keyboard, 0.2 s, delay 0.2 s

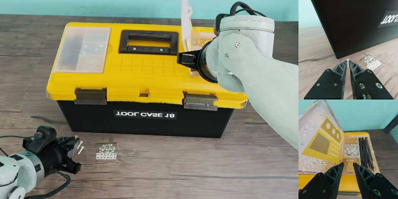R 117 560 549, -8 75 66, 99 11 -1, 28. L -182 760 493, 43 52 74, 87 -2 -49, 4. Camera 784, 0 77 64, 100 0 0

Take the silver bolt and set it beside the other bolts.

R> f1 w5 i1 l2 x1 L> d2 f3 w3 j1 x4
